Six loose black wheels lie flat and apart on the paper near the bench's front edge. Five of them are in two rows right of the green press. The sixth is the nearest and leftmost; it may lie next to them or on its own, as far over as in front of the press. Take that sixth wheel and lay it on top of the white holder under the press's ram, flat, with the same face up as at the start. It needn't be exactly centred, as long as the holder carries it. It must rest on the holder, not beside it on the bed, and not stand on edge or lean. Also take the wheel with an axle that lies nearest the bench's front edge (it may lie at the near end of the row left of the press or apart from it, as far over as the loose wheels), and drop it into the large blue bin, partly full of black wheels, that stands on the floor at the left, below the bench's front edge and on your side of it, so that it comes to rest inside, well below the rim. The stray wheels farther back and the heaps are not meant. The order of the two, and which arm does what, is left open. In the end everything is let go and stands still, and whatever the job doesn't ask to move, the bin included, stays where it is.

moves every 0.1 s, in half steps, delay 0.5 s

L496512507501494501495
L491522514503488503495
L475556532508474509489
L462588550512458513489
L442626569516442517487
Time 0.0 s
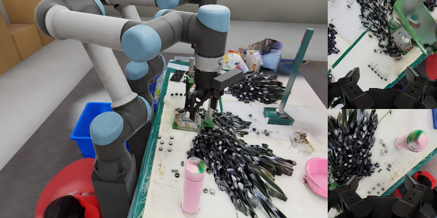C536 R529607390502600498423500436085 L546605504503600497422500438085

L428652584518428522489
L415670594518418525487
L407680599516412526489
L400682603512406527487
L395682605509404527489
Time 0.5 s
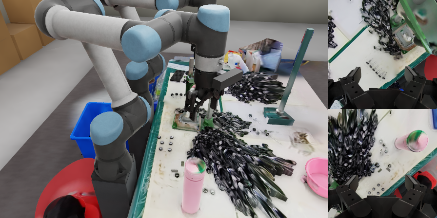C536 R529607390502600498423500436085 L544611506500600500428500431079

L395676602506404524487
L397670600504406524489
L404656588501416518491
L413644577501426516493
L426624559500442511500
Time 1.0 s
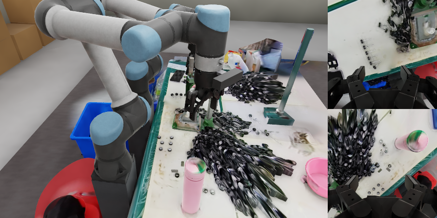C536 R529607390502600498423500436085 L532635520487599505463500407065

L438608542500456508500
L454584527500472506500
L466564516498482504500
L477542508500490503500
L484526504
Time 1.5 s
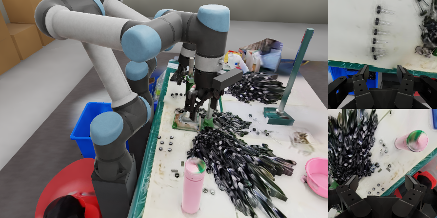C536 R529607390502600498423500436085 L519659534476597498508500400053

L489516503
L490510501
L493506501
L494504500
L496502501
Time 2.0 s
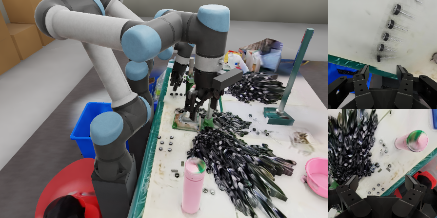C536 R529607390502600498423500436085 L513671538474596494523500403052

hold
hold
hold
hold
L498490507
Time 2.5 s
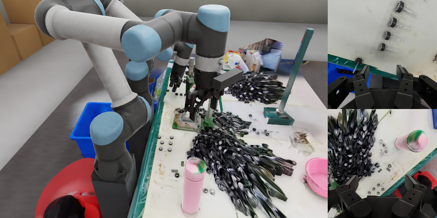C536 R529607390502600498423500436085 L512672538474596493524500403052

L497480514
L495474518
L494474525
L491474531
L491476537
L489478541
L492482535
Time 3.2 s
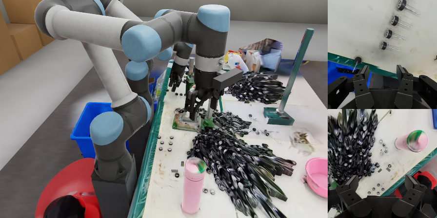C536 R529607390502600498423500436085 L511672539473596493524500403052

L491492537
L491500537
L489508538
L489512541
L491512534
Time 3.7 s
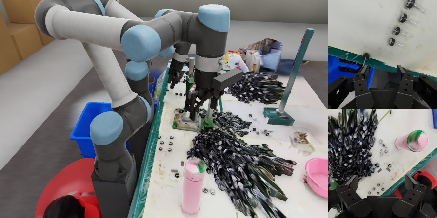C536 R529607390502600498423500436085 L509669544473596493524500403052

L491520528500500500495
L494526522500500500495
L495534518500500500487
L497538514500500500487
L498540510500500500490
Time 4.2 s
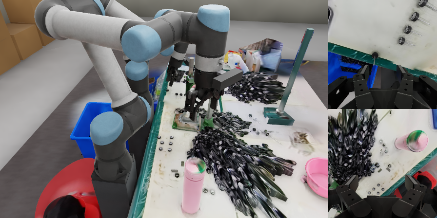C536 R529607390502600498423500436085 L507669549473596493524500403052

L498532507500500500492
L498530504501500499492
L500528503
L501522501
L501518501
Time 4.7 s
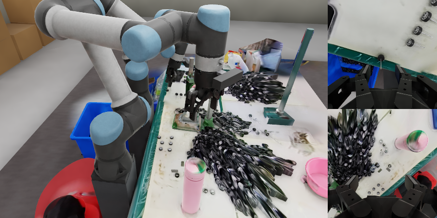C536 R529607390502600498423500436085 L506673552473596493524500403044

L501514501
L501510501500502500466
L500506500500502500466
L500504500500502500466
hold
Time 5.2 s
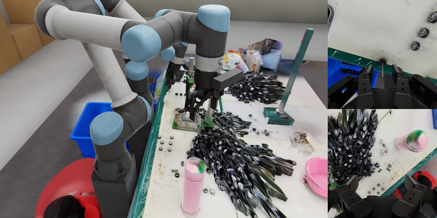C536 R529607390502600498423500436085 L506677553473596493524500403035

L503500500500500500476
L503500500500500500490
hold
hold
hold
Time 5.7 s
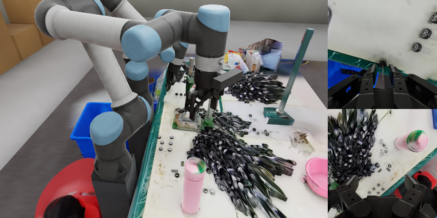C536 R529607390502600498423500436085 L505679553473596493524500403018

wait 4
L503492500
L503484500
L503472500
L503462500
L503456500
L503454500
L503462500
L503474500
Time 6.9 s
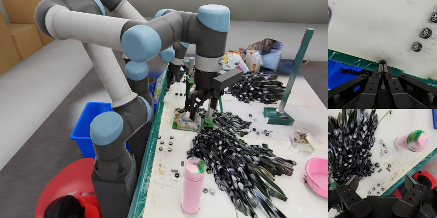C536 R529607390502600498423500436085 L505678553473596493524500403002

L503482500
L503490500
L503492500
L503494500
L503496500
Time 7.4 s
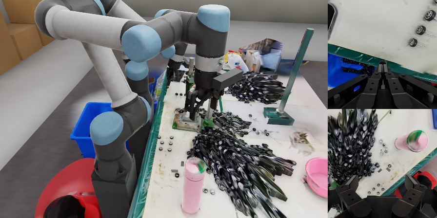C536 R529607390502600498423500436085 L505673553472596493524500403002

L503498500
hold
hold
hold
hold
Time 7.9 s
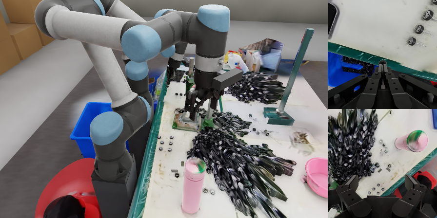C536 R529607390502600498423500436085 L505672553473596493524500403002

L501488504501498499498
L501474507
L472486532502484496498
L440500556503472492498
R497506511497500497494 L403536581502456493498
R494512522492502494494 L374566597503446494498
R483534555481502485489 L357596602500442497498
R474552583472504477489 L347618603500440500498
R459578613463502469489 L346634596500440500498
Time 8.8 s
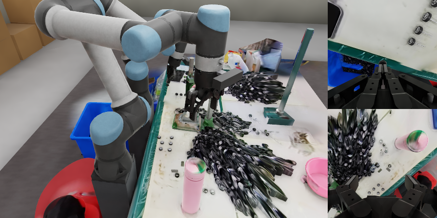C536 R529607390502600498423500436085 L505670554474596493526500403002

R448598634456500462489 L348644589501442499498
R438614641453496459488 L355652579503446497498
R434622642450492456489 L361658571504448496498
R427628638452488455488 L368664561507452493498
R424630632453486456489 L374670556509454492498
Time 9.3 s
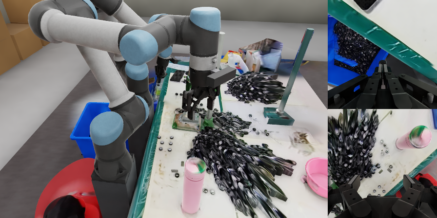C536 R527610395507599492423500437077 L489679569480597488550500413002

R419630627455482455489 L380676548513458490498
R413632624457478455489 L386682542514460489498
R406634619459474454488 L391688537517464489498
R402636618460470452489 L396692530519466488498
R398634608463466452490 L406684523519472488498
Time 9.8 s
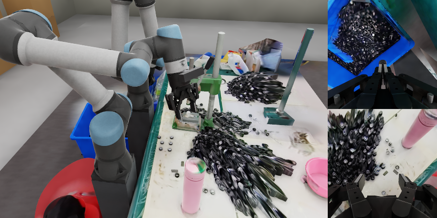C536 R519627416526591468424499435063 L469702582486598485572500431002

R398632599466464455490 L416676516519476488498
R406622584471466458500 L429652509516482491498
R413612571477468464500 L440632504513488493498
R429598553484474471500 L453600500509492495498
R445586538488478478500 L465574498506496497498
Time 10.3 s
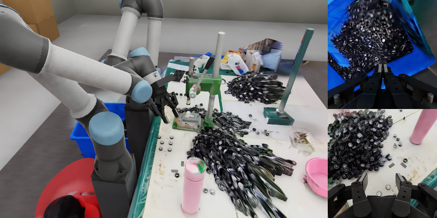C536 R506648435549574453431499427049 L452729590494599491585500447002

R463568524492486486500 L477548497503498497540
R477552514495490491500 L486530497501498499540
R487534507497494494500 L493516496500498500540
R493520504 L496508496500498500540
R497510503 L497504494500500500532
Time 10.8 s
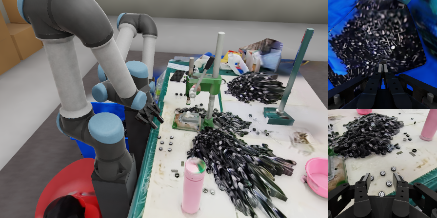C536 R493666447569555453444500417042 L442750592499600499589500455002

R499504501 L499504496500500500518
L499502496
L499502496
hold
hold
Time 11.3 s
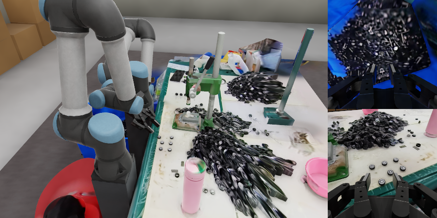C536 R489673450574550456449500414042 L440755592500600500590500456032

hold
hold
R507508496500502500490
R516516491500502500490
R516518491500500500490
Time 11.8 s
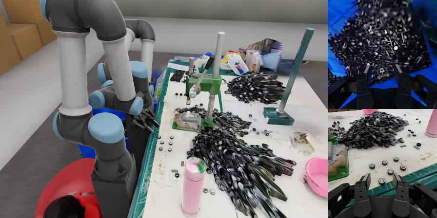C536 R489673450575550456449500414042 L440755592500600500590500456043

R520524486
R520528486
R519526488
R519526488
R517526489
R513524490
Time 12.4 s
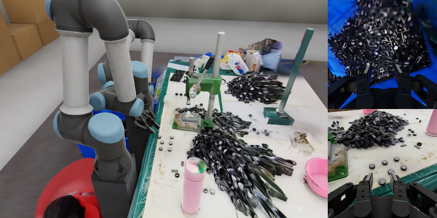C536 R490675449575550456449500414033 L440755592500600500590500455043

R512522492
R509516495
R506512495
R504508496
R503504497
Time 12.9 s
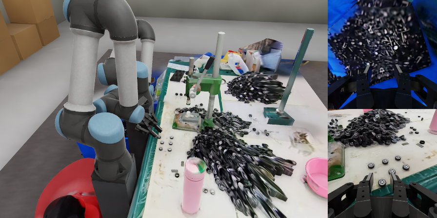C536 R493679448575550456449501414032 L440755592500600500590500455043

R501502499499502501468
R501500499499502501468
R501498499499502501468
hold
R501496501500500500482
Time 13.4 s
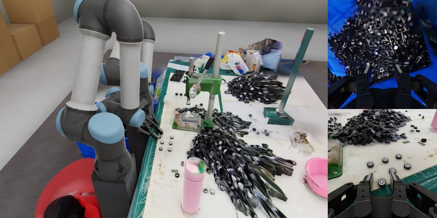C536 R494681447575550456449501414032 L440755592500600500590500455043

R500494503501500499485
R500488503501500499485
R500480503501500499485
R500470503
R500462503
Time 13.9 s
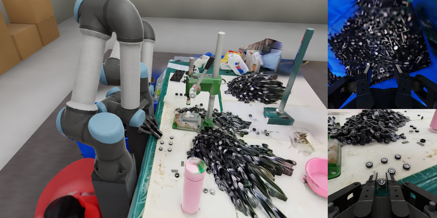C536 R494681446574550455448499414015 L440755592500600500590500455043

R499468501
R500468500
R500468500
R500476500
R500482500
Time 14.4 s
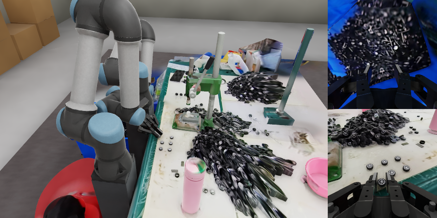C536 R494679446574550455448500415015 L440755592500600500590500455043

R500490500
R500494500
hold
hold
hold
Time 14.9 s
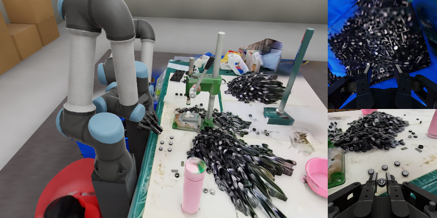C536 R494674447574550455448500414015 L440755592500600500590500455043

hold
hold
R504492504500496500490
R510482510500492500490
R526470528500482500490
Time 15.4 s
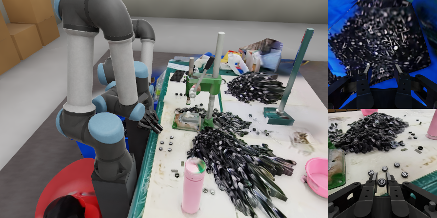C536 R494673447574550455448500414015 L440755592500600500590500455043

R540458545500474500490
R554456559500468500490
R562456568500464500490
R570460574500460500490
R578466580500458500490
R584470583500456500490
R591476585500456500490
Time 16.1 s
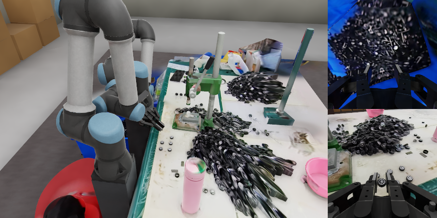C536 R497670450577550460454500411015 L440755592500600500590500455043

R594482582500458500490
R597486576499460499490
R596494566499464499490
R593498555499468499490
R584504539500476500490
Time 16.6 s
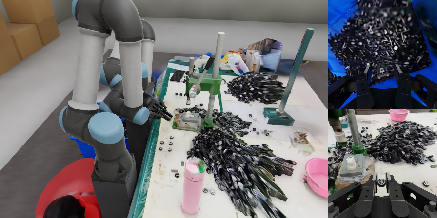C536 R508664461583550477473500404015 L440755592500600500590500455043

R576508528500482500490
R558510517500488500490
R545510510500492500490
R530510505
R517510503
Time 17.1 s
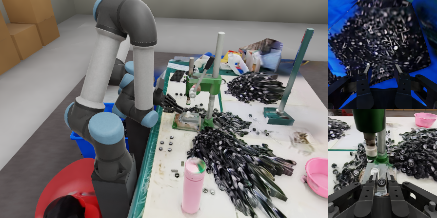C536 R521662472586550494493500400015 L440755592500600500590500455043

R510508502
R506508503
R504506502
R501506501
R501504501
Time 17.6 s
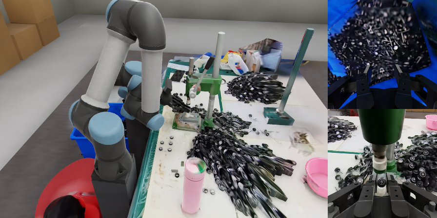C536 R530663474587550499499500400015 L440755592500600500590500455043

R501504501
hold
hold
hold
hold
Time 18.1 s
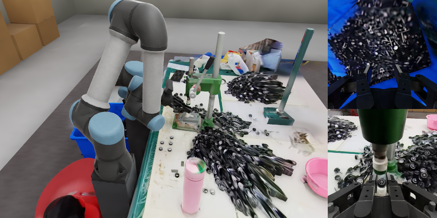C536 R530664475587550499500500400015 L440755592500600500590500455043

hold
R500500500500502500517
R500500500500502500517
R500500500500500500517
R499500499500500500517
R499500499500500500510
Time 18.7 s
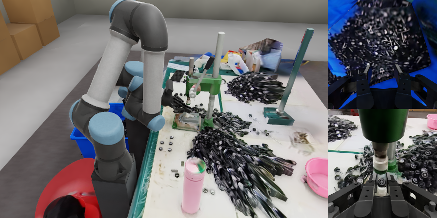C536 R531664475587550500500500400015 L440755592500600500590500455043

hold
hold
hold
hold
hold
